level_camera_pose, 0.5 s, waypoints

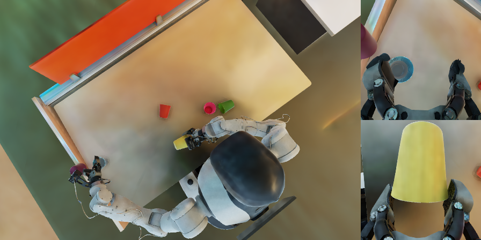R 39 1306 31, -71 64 -30, -42 -4 91, 85. L -499 1247 -96, -44 56 70, 59 -41 69, 91. Camera 1454, 0 99 12, 100 0 0
R510827258429564470458496591085 L375812226456556570559459569091

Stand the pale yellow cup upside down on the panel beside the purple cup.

R468801261417538460448470580044 L415786239486524596568431527092
